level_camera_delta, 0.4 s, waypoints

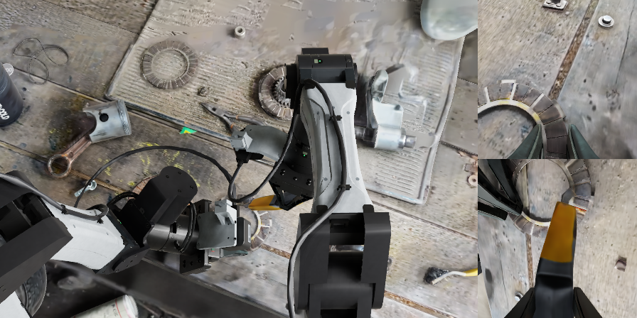R 73 973 322, -19 93 -33, 32 37 87, 25. L 0 1036 264, 79 61 1, 1 0 -100, 19. Camera 1051, 0 93 37, 100 0 0

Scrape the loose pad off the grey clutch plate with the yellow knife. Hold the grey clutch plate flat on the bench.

R513501529511506496483 L500500500500500500486
